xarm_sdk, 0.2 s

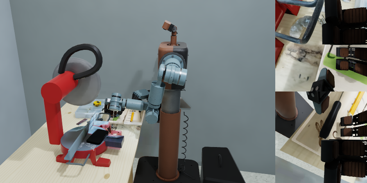R 240 -60 38, -1 6 -100, -98 -19 0, 47, tips -74 -71 110, -82 -128 117, -59 -139 115, -14 -81 62, 6 -92 53. L 390 123 40, -9 50 -86, 65 -63 -43, 21, tips -72 82 101, -70 110 106, -48 123 106, -12 83 62, 8 92 53. Camera -7 1768 850, 13 -93 -34, -99 -14 0
right.set_servo_cartesian([239.6, -60.2, 38.2, -179.9, 3.4, -79.3])
right.set_gripper_position(274)
right.move_thumb(-74.1, -71.3, 109.9)
right.move_index(-81.7, -127.6, 116.9)
right.move_middle(-58.9, -139.4, 114.7)
right.move_ring(-14.0, -81.4, 61.7)
right.move_little(5.5, -91.8, 52.9)
left.set_servo_cartesian([390.0, 122.9, 39.6, -153.5, -15.3, 38.3])
left.set_gripper_position(123)
left.move_thumb(-72.5, 82.2, 100.6)
left.move_index(-70.2, 110.4, 105.9)
left.move_middle(-48.2, 122.6, 106.3)
left.move_ring(-12.1, 82.6, 61.5)
left.move_little(8.4, 91.6, 53.4)

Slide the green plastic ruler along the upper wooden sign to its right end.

right.set_servo_cartesian([239.6, -60.2, 38.1, -179.9, 3.4, -79.3])
right.set_gripper_position(272)
right.move_thumb(-74.0, -71.3, 109.9)
right.move_index(-81.7, -127.7, 117.0)
right.move_ring(-14.0, -81.3, 61.6)
right.move_little(5.5, -91.8, 52.8)
left.set_servo_cartesian([390.0, 122.9, 37.5, -153.4, -15.2, 38.4])
left.set_gripper_position(127)
left.move_thumb(-72.3, 82.7, 100.0)
left.move_index(-70.2, 110.2, 105.8)
left.move_middle(-48.1, 122.4, 106.2)
left.move_ring(-12.1, 82.4, 61.0)
left.move_little(8.4, 91.4, 52.8)
